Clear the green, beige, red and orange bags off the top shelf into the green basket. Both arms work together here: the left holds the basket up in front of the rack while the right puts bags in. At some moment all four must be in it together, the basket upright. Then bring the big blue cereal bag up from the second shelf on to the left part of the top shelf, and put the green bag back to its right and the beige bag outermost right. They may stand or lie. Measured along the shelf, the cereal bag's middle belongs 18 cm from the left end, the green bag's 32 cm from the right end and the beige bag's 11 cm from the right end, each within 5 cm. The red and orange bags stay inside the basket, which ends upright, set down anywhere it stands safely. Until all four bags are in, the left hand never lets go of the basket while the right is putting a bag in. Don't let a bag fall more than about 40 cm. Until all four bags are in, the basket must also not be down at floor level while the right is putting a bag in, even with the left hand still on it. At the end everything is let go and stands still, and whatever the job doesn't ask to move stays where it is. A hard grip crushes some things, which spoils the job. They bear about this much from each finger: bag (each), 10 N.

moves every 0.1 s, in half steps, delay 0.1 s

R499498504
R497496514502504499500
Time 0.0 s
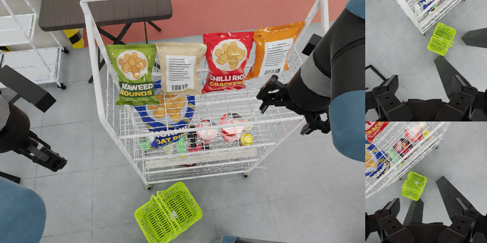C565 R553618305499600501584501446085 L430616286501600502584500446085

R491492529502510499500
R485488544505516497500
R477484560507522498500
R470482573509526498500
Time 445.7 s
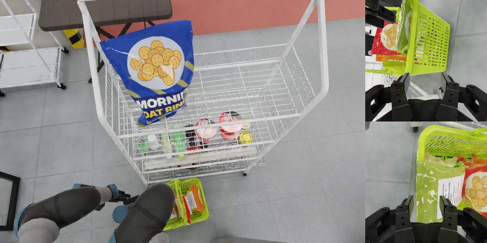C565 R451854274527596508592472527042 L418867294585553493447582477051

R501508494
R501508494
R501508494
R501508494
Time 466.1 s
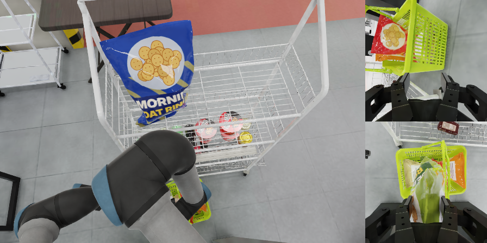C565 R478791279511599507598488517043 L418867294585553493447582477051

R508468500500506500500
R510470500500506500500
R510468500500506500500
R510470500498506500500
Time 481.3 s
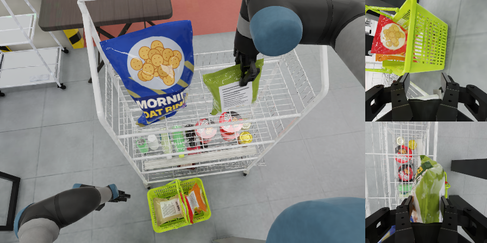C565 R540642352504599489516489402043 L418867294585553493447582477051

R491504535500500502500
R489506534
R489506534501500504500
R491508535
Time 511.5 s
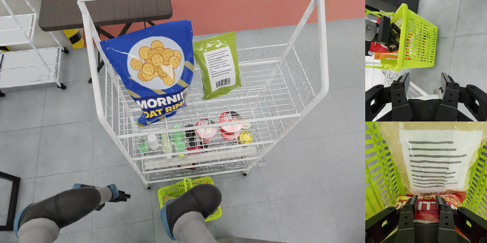C565 R509890284531595507476500597030 L418867294585553493447582477051

R509500498
R509500498
R509500498
R509500498
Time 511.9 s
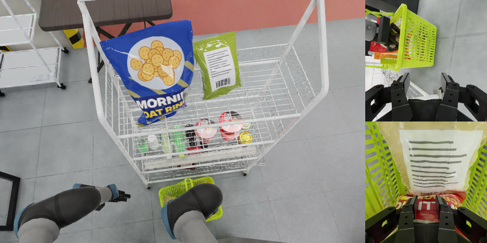C565 R511890284531595507476500597030 L418867294585553493447582477051

R507500498
R507500498
R506502499
R506502499
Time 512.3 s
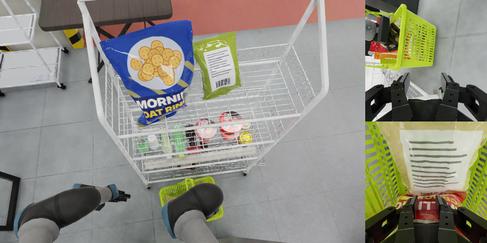C565 R512890284531595507476500597030 L418867294585553493447582477051

R507500498
R506500499
R506500499
R506500501
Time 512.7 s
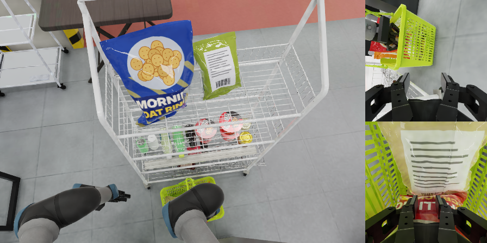C565 R513890284531595507476501597030 L418867294585553493447582477051

R506498501
R504498501
hold
hold
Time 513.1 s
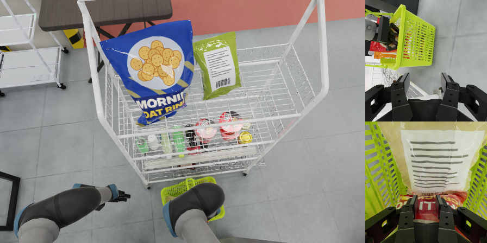C565 R514890284531595507476501597030 L418867294585553493447582477051

hold
R496492501502500500520
R491482502501500502520
R487474503500500502519
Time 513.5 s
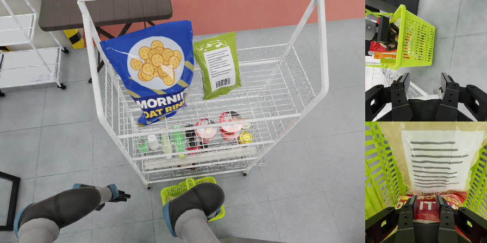C565 R514889284531595508476500597038 L418867294585553493447582477051

R483470504499500504507
R481470503
R485478502
R485478502499500504500
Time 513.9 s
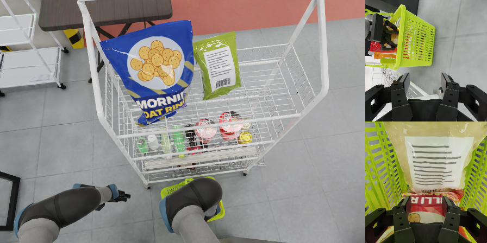C565 R512884284530595507476500597050 L418867294585553493447582477051

R483474502
R481468503499500506500
R484476504
R485478502
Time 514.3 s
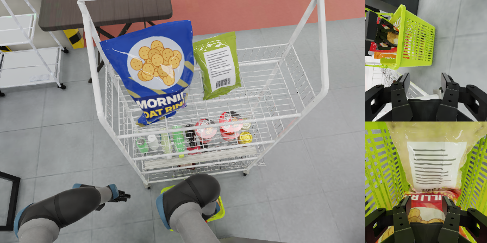C565 R509880284528596506476501597050 L418867294585553493447582477051

R483474502501502504500
R481468503
R483476504
R484478504501506504500
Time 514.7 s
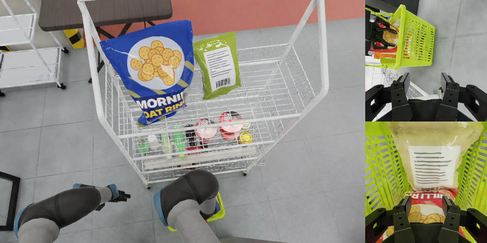C565 R507875283526596506477500597050 L418867294585553493447582477051

R483474502500514508500
R483468504500518510500
R483472504500516508500
R484472504500516508500
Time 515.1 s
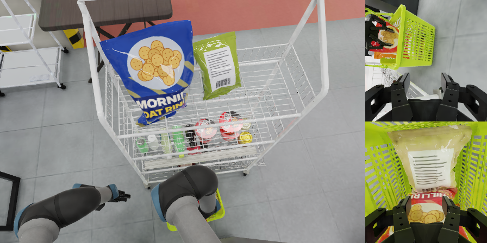C565 R505870283522597504486500599050 L418867294585553493447582477051

R484470504500518508500
R482468506500520508500
R484472506500520508500
R484472506500520508500
